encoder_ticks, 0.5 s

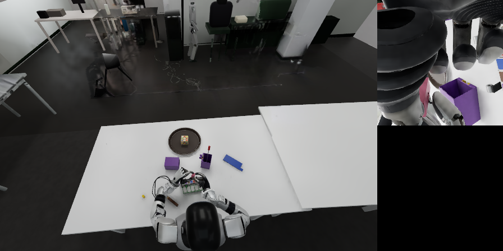R joints -10 -33 43 -38 68 18 -63, 283 2 144, 46 87 19, -79 30 54, 28, tips -7 -80 131, -8 -121 131, 4 -79 86, 19 -84 84, 33 -87 74. L joints -22 24 -25 35 41 -60 35, 289 14 146, 9 -97 -22, 48 -15 86, 27, tips -12 77 134, -14 116 134, -1 79 85, 14 83 83, 28 83 77. Camera -73 42 1062, 64 -2 -77, -6 -100 -2
1933,1677,2541,1620,2821,2251,1331,28,-7,-80,131,-8,-121,131,4,-79,86,19,-84,84,33,-87,74,1800,2321,1762,2443,2511,1364,2441,27,-12,77,134,-14,116,134,-1,79,85,14,83,83,28,83,77

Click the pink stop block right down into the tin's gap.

1933,1677,2540,1620,2821,2252,1331,0,-7,-80,131,-8,-121,131,4,-79,86,19,-84,84,33,-87,74,1804,2359,1769,2448,2480,1333,2432,33,-12,77,134,-14,116,134,-1,79,85,14,83,83,28,83,77
